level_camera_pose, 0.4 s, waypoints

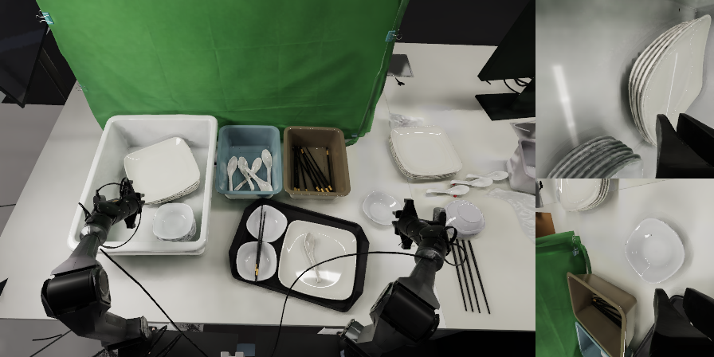R 421 892 446, 0 76 65, 1 65 -76, 24. L -385 922 517, 6 73 68, -1 -68 74, 15. Camera 1039, 2 84 55, 100 -3 0
R605723361500576565501565424024 L404731379506573568499432574015

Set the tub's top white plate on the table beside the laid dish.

R605723361500576565501565424026 L403741382505573568500432574014
